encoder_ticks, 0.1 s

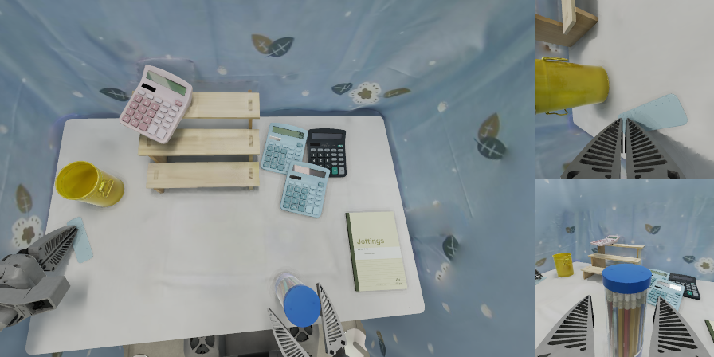R joints -123 0 -5 -125 -10 23 11, 275 -92 149, 92 31 -25, 32 -95 0, 103. L joints 90 58 -9 -102 35 2 -17, 461 457 20, 72 -5 -69, -69 6 -73, 4. Camera 393 -4 663, 27 -9 -96, -7 -99 8
654,2044,1989,625,1936,2309,2170,103,3074,2703,1950,890,2441,2066,1858,4

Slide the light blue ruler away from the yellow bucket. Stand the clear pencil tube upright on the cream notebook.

684,2053,1982,632,1931,2280,2168,93,3063,2698,1964,901,2445,2064,1867,5
